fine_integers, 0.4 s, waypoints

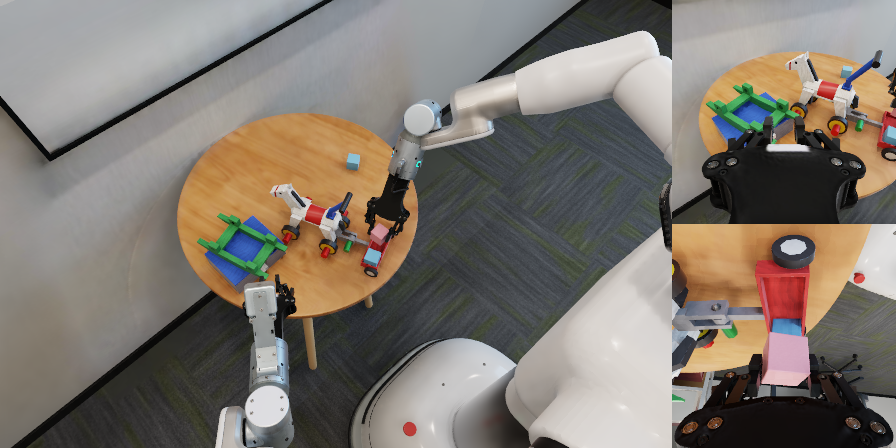R 431 -20 95, -23 52 -82, -92 -40 0, 34. L 448 247 180, 79 -52 -34, -55 -83 -1, 20. Camera 134 358 932, 38 -33 -86, -64 -77 0
43057,-1985,9530,-22782,14889,7152,3378,44756,24706,17973,22346,-6758,15710,2048

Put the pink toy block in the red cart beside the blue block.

42598,-1429,8992,-23174,14421,7271,0,44753,24703,17958,22359,-6757,15717,2072
